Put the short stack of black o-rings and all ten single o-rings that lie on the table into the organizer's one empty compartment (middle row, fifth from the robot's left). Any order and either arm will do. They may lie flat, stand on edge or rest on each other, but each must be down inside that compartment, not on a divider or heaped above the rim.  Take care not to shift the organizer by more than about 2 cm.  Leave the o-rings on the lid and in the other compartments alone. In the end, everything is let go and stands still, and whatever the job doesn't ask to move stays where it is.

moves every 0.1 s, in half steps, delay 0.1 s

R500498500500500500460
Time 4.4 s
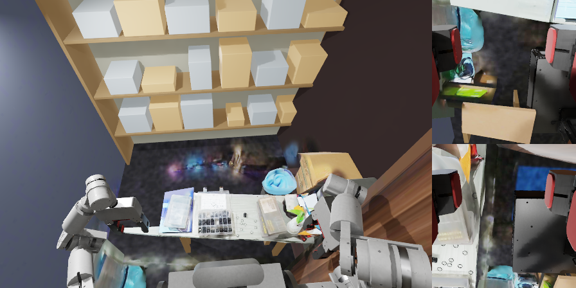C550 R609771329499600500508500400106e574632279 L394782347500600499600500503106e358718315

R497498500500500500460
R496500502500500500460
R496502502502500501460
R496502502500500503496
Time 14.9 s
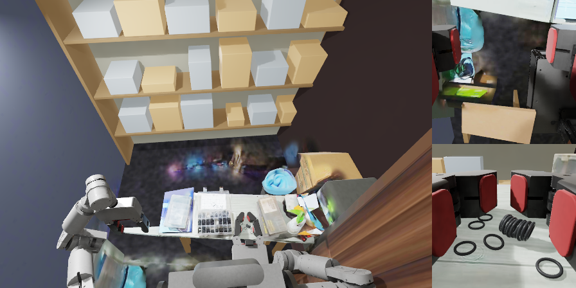C550 R539811378499503600600501501013e570760306 L393782347500600499600500503106e358718315

R500488500
R500480500
R500474500
R499472502e513498516
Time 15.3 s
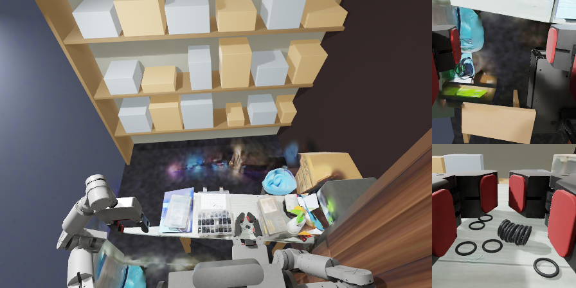C550 R539810377499504600600501501009e570760308 L393782347500600499600500503106e358718315

R499470502e516500516
R500470500
R500470500
R500470500
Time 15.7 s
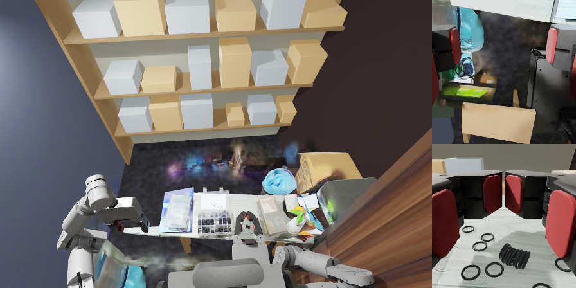C550 R539804377499504600600501501003e571758311 L393782347500600499600500503106e358718315

R500482500
R500494500e510506502
Re511508498
hold
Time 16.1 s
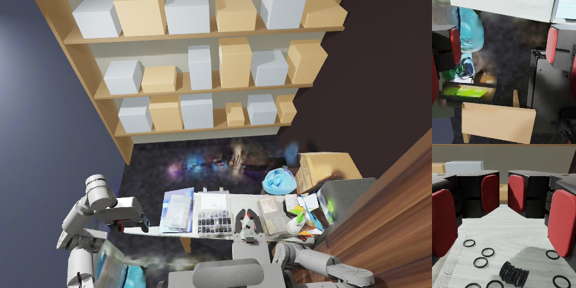C550 R539799378499503600600501501008e572757313 L393782347500600499600500503106e358718315

hold
hold
hold
hold
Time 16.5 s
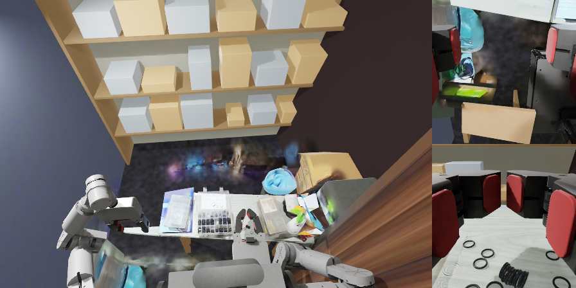C550 R539799378499503600600501501003e572757313 L393782347500600499600500503106e358718315

hold
hold
hold
hold
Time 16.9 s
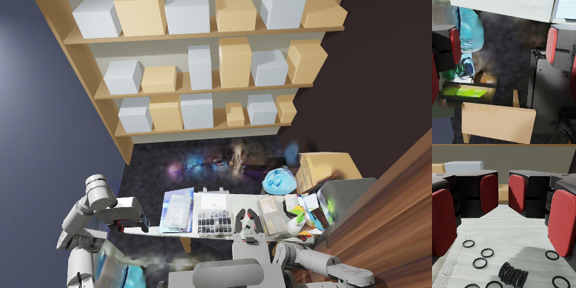C550 R539799378499503600600501501012e572757313 L393782347500600499600500503106e358718315

hold
hold
hold
hold
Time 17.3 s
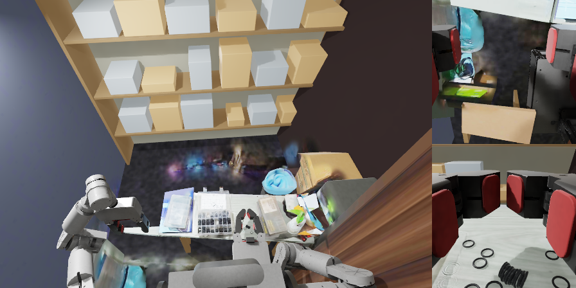C550 R539799378499503600600501501003e572757313 L393782347500600499600500503106e358718315

hold
hold
hold
hold
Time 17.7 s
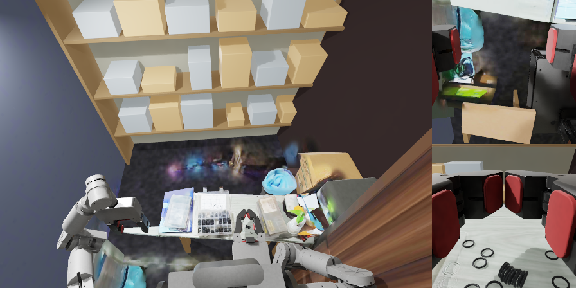C550 R539799378499503600600501501003e572757313 L393782347500600499600500503106e358718315

hold
hold
hold
hold
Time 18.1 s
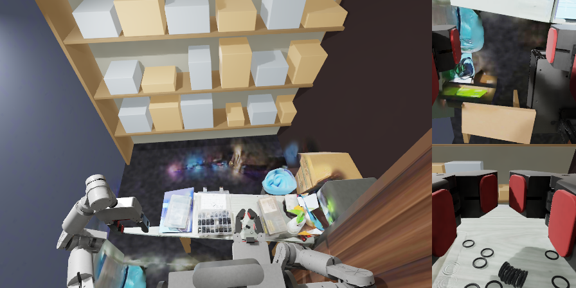C550 R539799378499503600600501501013e572757313 L393782347500600499600500503106e358718315

hold
hold
hold
hold
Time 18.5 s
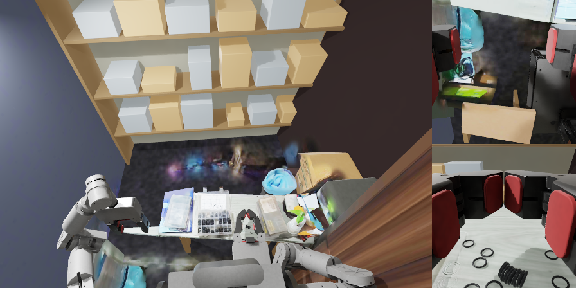C550 R539799378499503600600501501003e573757313 L393782347500600499600500503106e358718315

hold
hold
hold
R499500502502500501495
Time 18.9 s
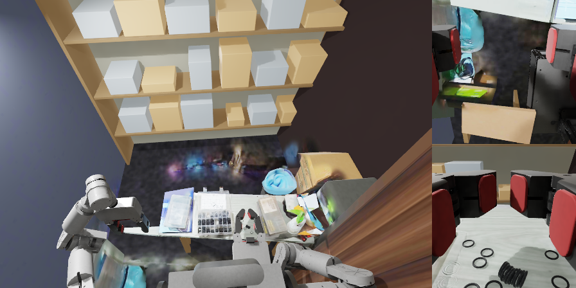C550 R539799378499503600600501501013e573758313 L393782347500600499600500503106e358718315

hold
hold
hold
R500500500500500500505
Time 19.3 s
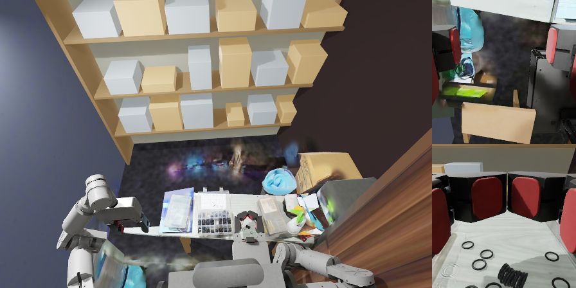C550 R539799378499502600600501501001e573758313 L393782347500600499600500503106e358718315

R500500500500500500505
hold
hold
hold
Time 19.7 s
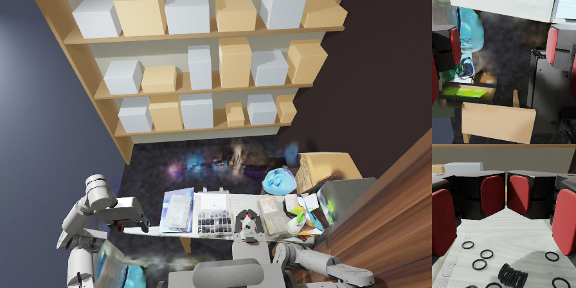C550 R539799378499502600600501501002e572758312 L393782347500600499600500503106e358718315

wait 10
R501506498e498502496
R503522492500504497500e491510479
R505540486500510497500e482520456
R507550483500514500500e475522441
R510544482502514501500e473520437
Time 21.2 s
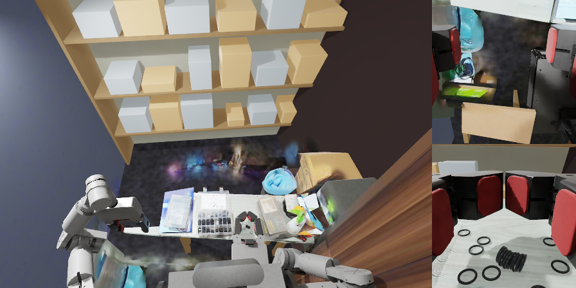C550 R541805377504502600600500496002e570760307 L393782347500600499600500503106e358718315

R512536484500514503500e478514445
R511522488499510502500e485508465
R505510493e495502487
hold
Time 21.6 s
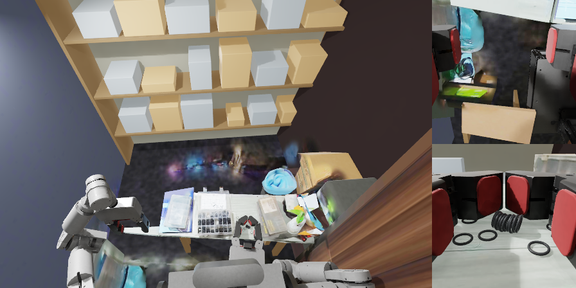C550 R543811374512502599599501488002e567763298 L393782347500600499600500503106e358718315

hold
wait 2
R487502474500496500500e502510480
R465504421500492500500e505528437
R464504409500492500500e505530427
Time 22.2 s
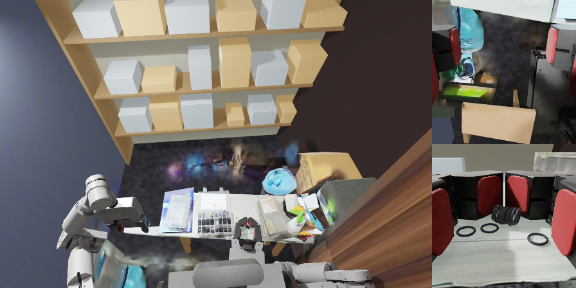C550 R539812367509502600600501491002e567765294 L393782347500600499600500503106e358718315

R483500454e504514463
R495502489
hold
hold
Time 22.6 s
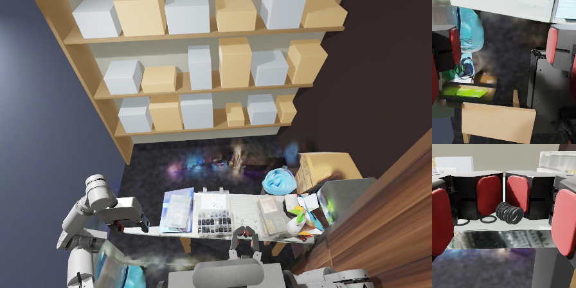C550 R537812360508502600600501492002e567768287 L393782347500600499600500503106e358718315

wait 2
R502488501
R500476503
R499472504503496500500
R500472503506492499500
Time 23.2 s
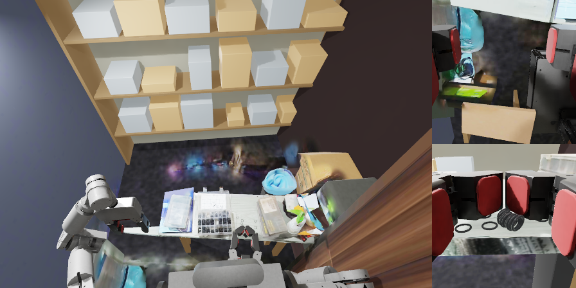C550 R536809360507502600600502493002e568767290 L393782347500600499600500503106e358718315

R502472501507490500500
R502474501507490500500e531510519
R501480491507488500500e538518509
R498482479509482501500
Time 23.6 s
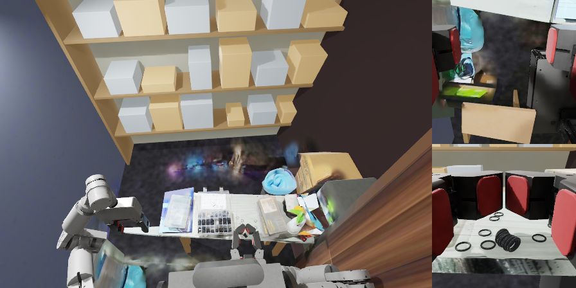C550 R537804360500497600600502500002e572768293 L393782347500600499600500503106e358718315

R502486477510482500500
R502488480510486500500
R501494491504494501500
hold
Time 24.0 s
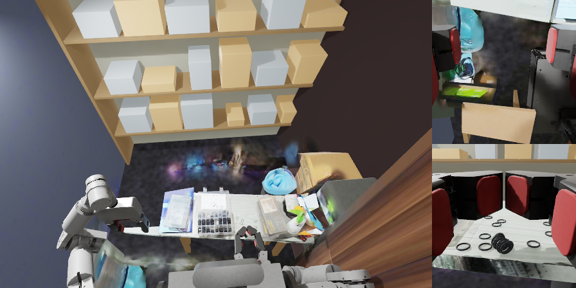C550 R537801357489491599599501511002e577771293 L393782347500600499600500503106e358718315

hold
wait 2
R500502497500498500500e499498502
R494508491499494502500e494496501
R493512485496492502500e488492499
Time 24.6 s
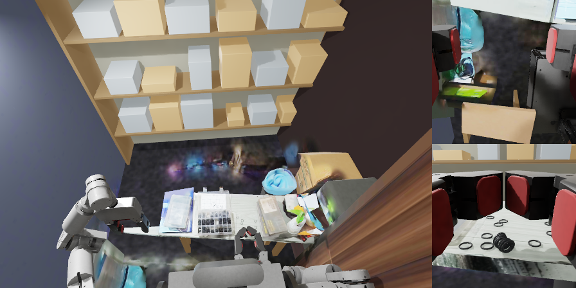C550 R537802355488491599599502513002e577771293 L393782347500600499600500503106e358718315

R497514483497490500500e483490500
R500510483502486501500e480488498
R504504488504486501500e481488496
R509496494506488499500e482488497
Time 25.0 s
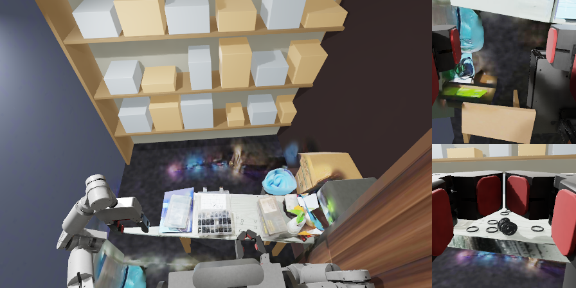C550 R536805352479492597598503521002e574769293 L393782347500600499600500503106e358718315

R512490501507490497500e486490500
R509488504507492497500e488492499
R507490505506496499500e493496500
R503494502e498498499
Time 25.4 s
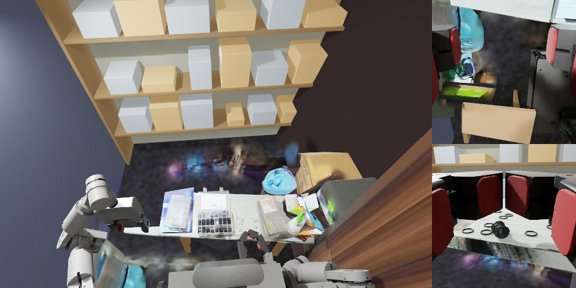C550 R538803352472488595596501528002e572767293 L393782347500600499600500503106e358718315

hold
hold
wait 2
R498504496497496500500e497498500
R493512485494488501500e491494499
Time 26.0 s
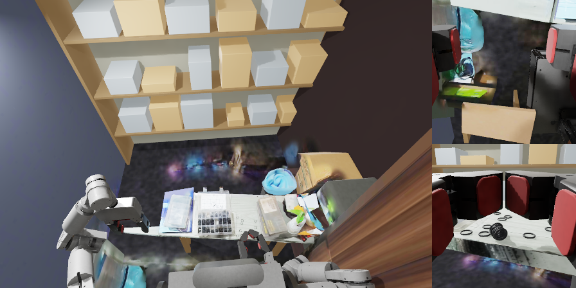C550 R538803352471488595596501530002e571766292 L393782347500600499600500503106e358718315

R494516477493482500500e485492494
R499512480492478497500e482488495
R502504490496480495500e484488498
R504498498500488497500e490494498
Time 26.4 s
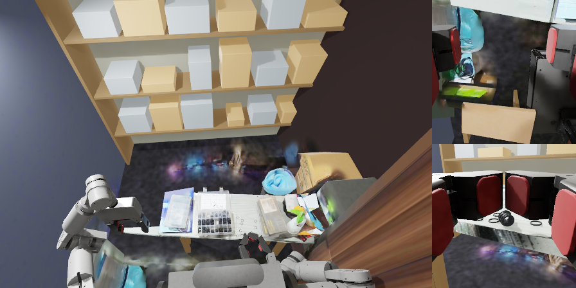C550 R538805348459493591591502542002e568765292 L393782347500600499600500503106e358718315

Re496496499
hold
hold
hold
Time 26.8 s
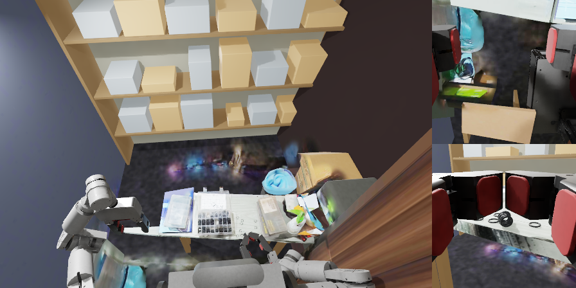C550 R538805348455493589589502545002e567764291 L393782347500600499600500503106e358718315

hold
R499502504500500500540
R499502509503500500540
R498504506498500499516
R500510500491500496507
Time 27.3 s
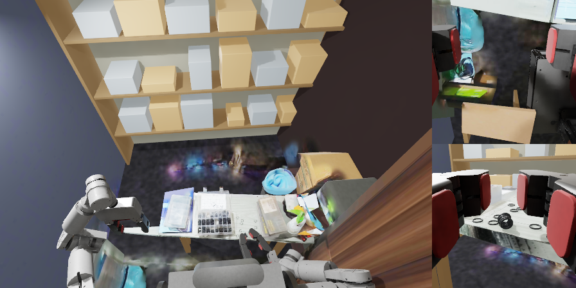C550 R538805348455492589589501545049e567764292 L393782347500600499600500503106e358718315

R500514500491500496500e504494525
R499514502492500497512e510498524
R499516502491500496500
R500518503492500494500
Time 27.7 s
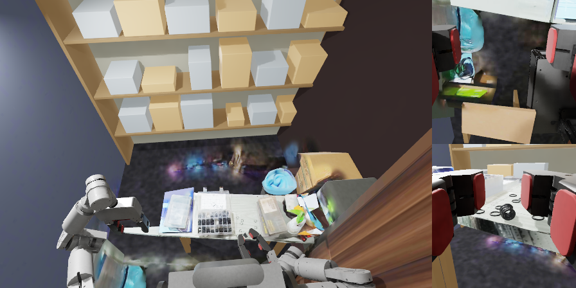C550 R537808349455500589589502545044e567763295 L393782347500600499600500503106e358718315

R499516502495500497511
R500514500
R500508500500500500460e517508507
R500502500500500500466e516506509
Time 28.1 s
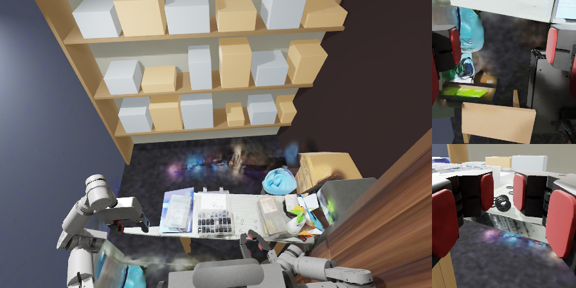C550 R537811349455503589589501545024e567762297 L393782347500600499600500503106e358718315

R502500501500500500494
hold
hold
hold
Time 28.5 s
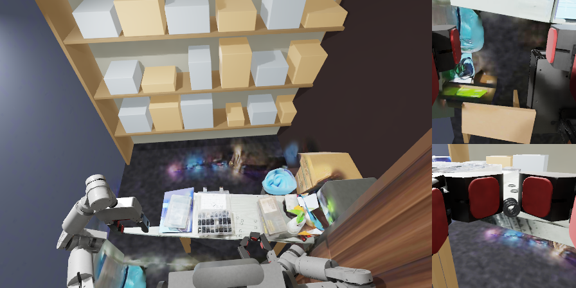C550 R537811349455503589589501545002e569763297 L393782347500600499600500503106e358718315

hold
R500490500503500502500
R500480500507500505500
R495478507508500503500
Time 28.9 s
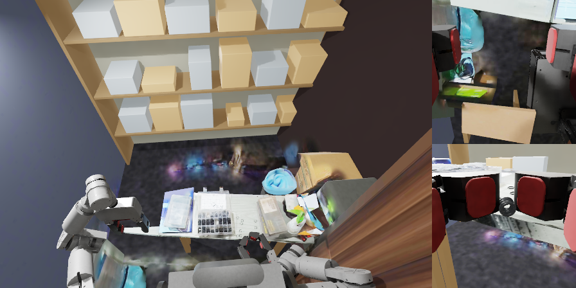C550 R537809350455500589589501545002e569763298 L393782347500600499600500503106e358718315

R492480514508500503500
R491480516507500505500e514502515
R491480516508500503500e516502516
R493478517509500504500
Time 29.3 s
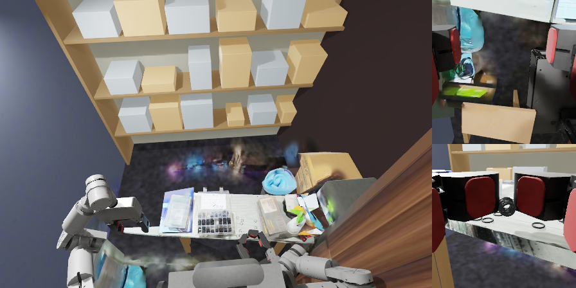C550 R535805352455495589589501545002e570763299 L393782347500600499600500503106e358718315

R493478517508500503500
R493480517507500505500
R492484514505500503500
R494484513506500502500
